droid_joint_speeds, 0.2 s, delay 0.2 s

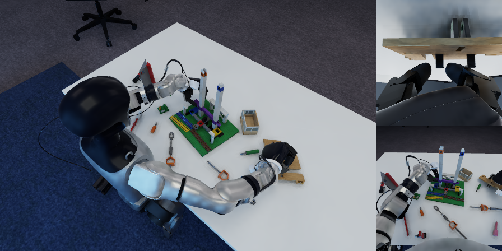R joints -46 -64 66 45 -56 -1 -36, 401 -360 55, 50 -53 -68, 74 68 2, 21, tips -12 70 128, -13 98 126, -49 43 59. L joints -56 18 -35 27 23 40 -31, 397 41 63, -19 -51 -84, 98 -18 -10, 21, tips 7 67 126, 8 96 132, 46 40 57. Camera -106 -358 794, 43 39 -81, 67 -74 0

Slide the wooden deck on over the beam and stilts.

[-0.06, 0.19, 0.02, 0.40, -0.05, -0.08, -0.19, 0.71, 0.000, 0.000, 0.000, 0.000, 0.000, 0.000, 0.000, 0.000, 0.000, 0.00, 0.00, 0.00, 0.00, 0.00, 0.00, 0.00, 0.72, 0.000, 0.000, 0.000, 0.000, 0.000, 0.000, 0.000, 0.000, 0.000]
